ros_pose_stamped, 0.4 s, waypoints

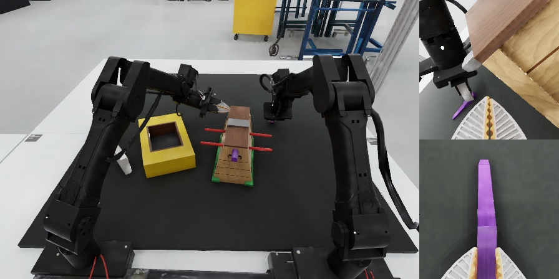R 566 -235 18, 50 0 -87, -1 -100 0, 11. L 471 -42 125, -12 -96 -26, -68 27 -68, 0. Camera -208 -4 563, 76 3 -65, 4 -100 0
right_pose: {position: {x: 0.5656, y: -0.2351, z: 0.0178}, orientation: {x: -0.966, y: 0.006, z: -0.258, w: 0.000}}
right_gripper: {position: 0.0107}
left_pose: {position: {x: 0.4709, y: -0.0417, z: 0.1249}, orientation: {x: 0.260, y: -0.749, z: 0.546, w: 0.270}}
left_gripper: {position: 0.0000}

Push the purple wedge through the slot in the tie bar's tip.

right_pose: {position: {x: 0.5560, y: -0.2327, z: 0.0622}, orientation: {x: -0.969, y: -0.028, z: -0.245, w: 0.004}}
right_gripper: {position: 0.0000}
left_pose: {position: {x: 0.4642, y: 0.0121, z: 0.1555}, orientation: {x: 0.300, y: -0.732, z: 0.544, w: 0.280}}
left_gripper: {position: 0.0415}
